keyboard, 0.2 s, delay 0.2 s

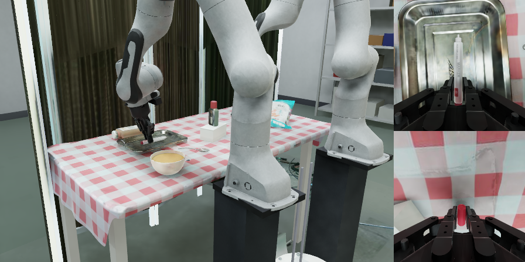R 177 437 1333, -22 96 -17, 62 0 -79, 14. L -195 439 1291, 20 97 16, 60 1 -80, 14. Camera 468, 0 30 95, 100 0 0

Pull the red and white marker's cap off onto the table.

R> w1 x13 L> x14
